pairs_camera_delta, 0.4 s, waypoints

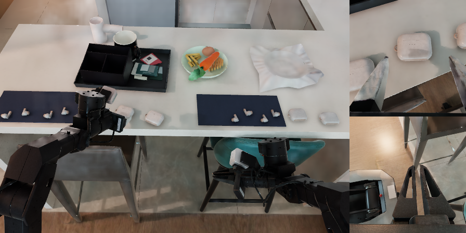R 123 172 763, -86 10 50, 27 -75 60, 9. L -190 -10 883, 28 -25 93, 93 30 -20, 78. Camera 751, 2 -61 -79

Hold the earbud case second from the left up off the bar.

R: position x=+0 y=+0 z=+0 grip=+1 | L: position x=+3 y=+1 z=+10 rotation rx=+0.4 ry=+0.2 rz=+0.2 grip=+1
